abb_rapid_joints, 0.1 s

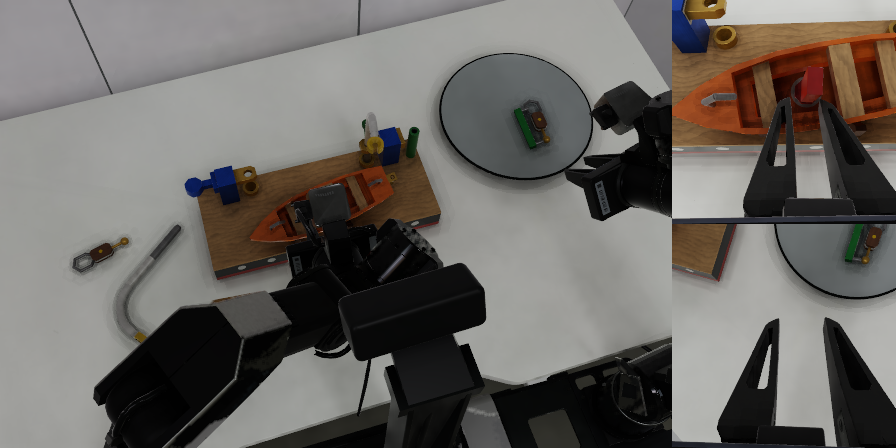R joints 8 67 -58 37 5 -5, 231 -296 184, 67 17 -72, 25 -97 0, 28. L joints -67 118 -74 10 53 -48, 297 4 86, 87 0 -49, 0 -100 -1, 20. Camera -105 101 902, 43 -13 -89, -28 -96 0
T_ROB_R: MoveAbsJ [7.5,66.8,-58.3,37.5,5.2,-5.0], vmax, fine, tool0;
T_ROB_R: g_MoveTo 28.4;
T_ROB_L: MoveAbsJ [-67.0,118.0,-74.2,10.3,53.4,-47.6], vmax, fine, tool0;
T_ROB_L: g_MoveTo 20.2;

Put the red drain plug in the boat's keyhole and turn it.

T_ROB_R: g_MoveTo 28.8;
T_ROB_L: MoveAbsJ [-67.7,116.6,-74.5,10.8,54.2,-48.0], vmax, fine, tool0;
T_ROB_L: g_MoveTo 20.7;
